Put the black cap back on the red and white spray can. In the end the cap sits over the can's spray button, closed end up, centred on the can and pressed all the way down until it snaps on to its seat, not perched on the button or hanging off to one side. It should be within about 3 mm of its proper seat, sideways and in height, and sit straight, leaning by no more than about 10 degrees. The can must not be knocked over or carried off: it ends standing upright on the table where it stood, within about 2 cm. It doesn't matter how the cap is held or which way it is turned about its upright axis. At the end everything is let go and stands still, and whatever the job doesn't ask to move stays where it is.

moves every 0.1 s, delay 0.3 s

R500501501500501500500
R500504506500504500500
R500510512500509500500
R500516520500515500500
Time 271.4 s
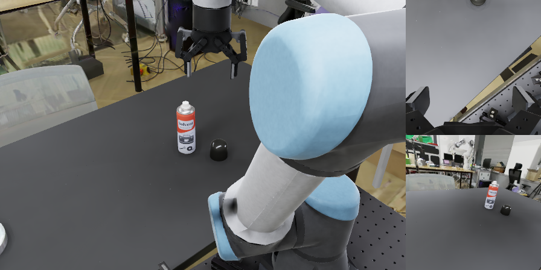C536 R501606453499600501600501490085

R500524528499522500500
R500532534499528500500
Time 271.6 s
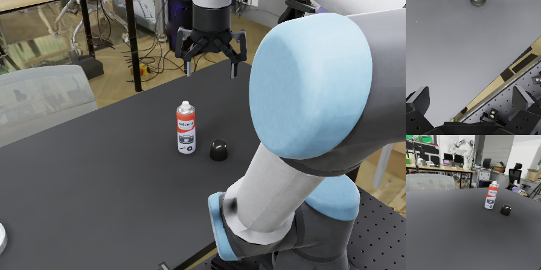C536 R501606453499600501599501488085

R501540540499533500500
R502547544499538500500
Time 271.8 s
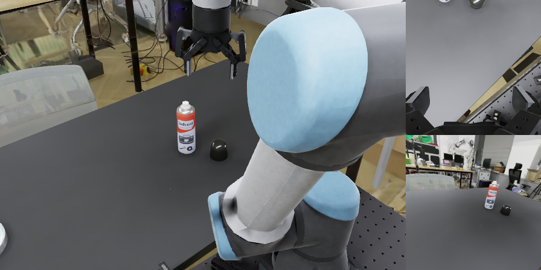C536 R501608456499600501598501482085

R504553547499542500500
R505558548498546500500
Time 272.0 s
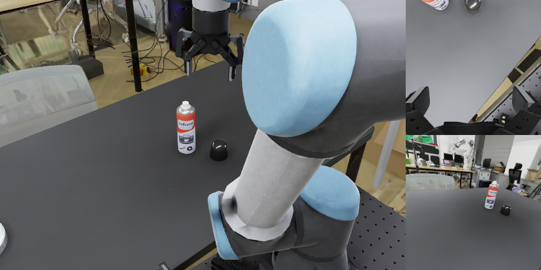C536 R501611461499600501595501470085

R507562547498548500500
R508565545498549500500
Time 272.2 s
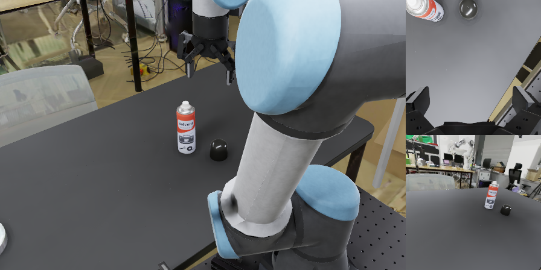C536 R501617466499600501589501455085

R510567543498550500500
R511568539499550500500
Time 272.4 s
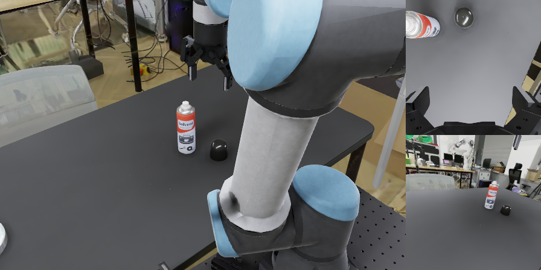C536 R502623472499600501579501439085

R512568535499549500500
R512567531499547500500
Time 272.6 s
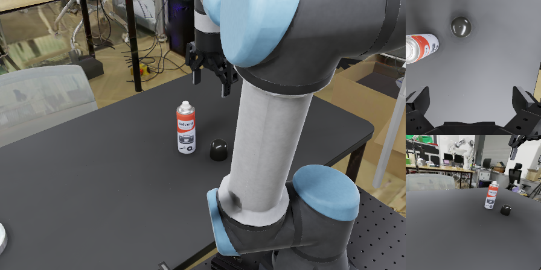C536 R503631478499600501565501424085

R512564526499544500500
R512559521499541500500
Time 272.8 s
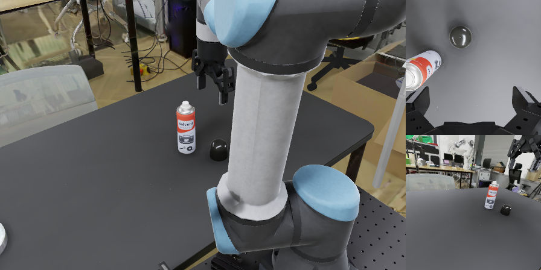C536 R504638483499600501548501412085

R512553517499537500500
R511546513498531500500
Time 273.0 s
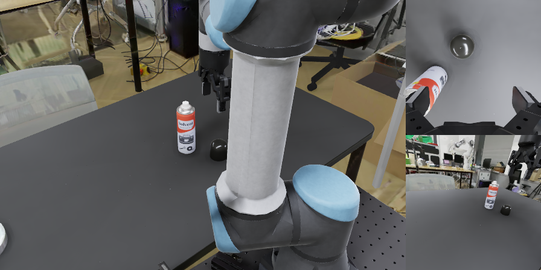C536 R505646487499600501530501404085

R509538509498525500500
R507528505498518500500
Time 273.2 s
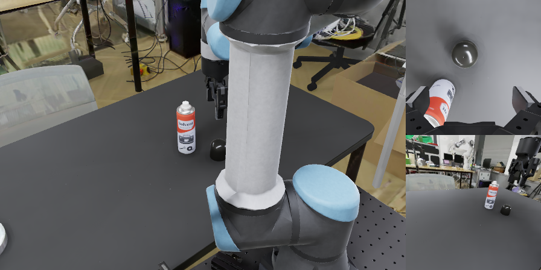C536 R506653490499600501513501401085

R505519502499512500500
R503512499499507499500
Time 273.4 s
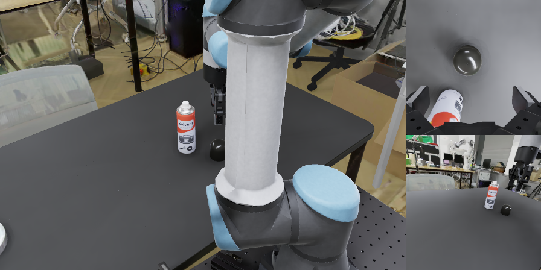C536 R508658492499600501501501400085

R502508498499504499500
R502506497
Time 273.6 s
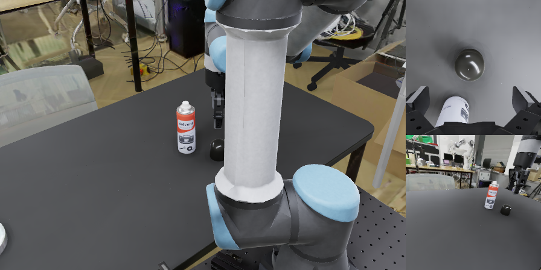C536 R508660493499600500494500400085

R501505497
R501504497
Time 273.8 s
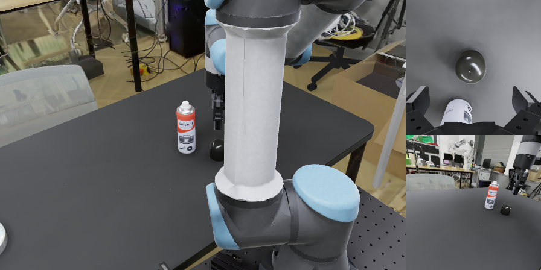C536 R508661493500600501491501400085

R500502497
hold
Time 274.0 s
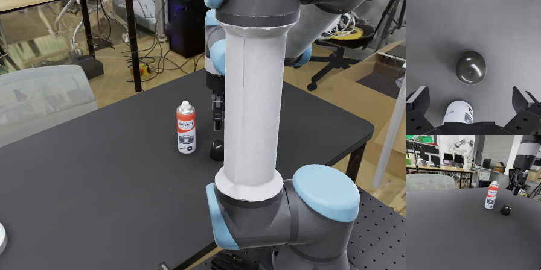C536 R509662493500600500490500400085

hold
hold
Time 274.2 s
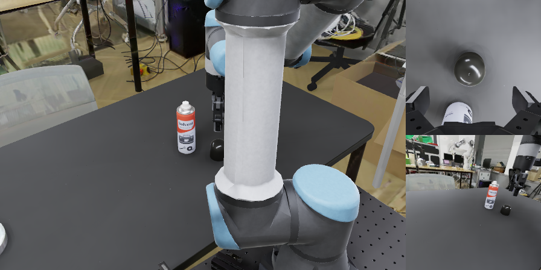C536 R509662492500600500490500401085

hold
hold
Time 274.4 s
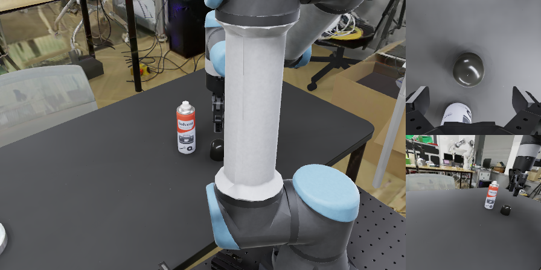C536 R509663492500600499490499401085

R500505502
R501511502
R501513503
R501517503
R501520503
R501522503
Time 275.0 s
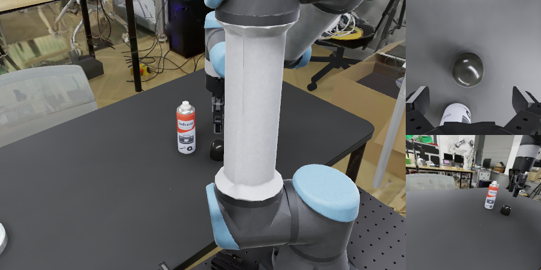C536 R509664492500600499490500400085

R502522502
R502523502
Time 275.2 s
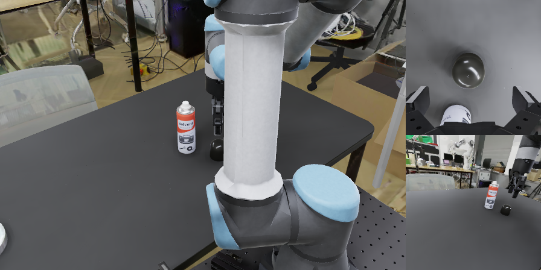C536 R509666492500600500490500400085

R502524502
R502524502
